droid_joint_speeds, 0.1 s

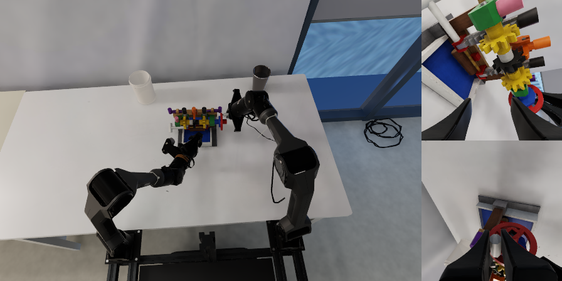R joints 17 110 -91 18 51 96, 448 -127 165, 37 32 -87, -93 5 -38, 13. L joints -48 104 -43 -36 -39 -52, 366 14 120, 84 -38 -39, 20 -45 87, 50. Camera -124 -39 979, 49 0 -87, -5 -100 -3

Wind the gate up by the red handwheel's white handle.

[0.02, -0.14, 0.26, 0.01, -0.28, -0.05, 0.89, 0.00, 0.00, 0.00, 0.00, 0.00, 0.00, 0.50]
